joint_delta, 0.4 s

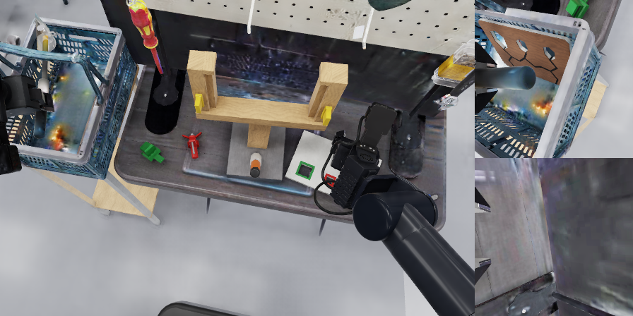R joints -41 -16 66 -54 -79 9 -44, 598 -142 51, 69 -13 -71, -19 -98 -1, 49. L joints 61 130 12 -79 -29 -22 -10, 486 476 193, 33 1 -94, -35 93 -12, 19. Camera 231 46 857, 32 7 -94, 21 -98 0

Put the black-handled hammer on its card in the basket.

R500500500500500500500501 L566544482476424637418487
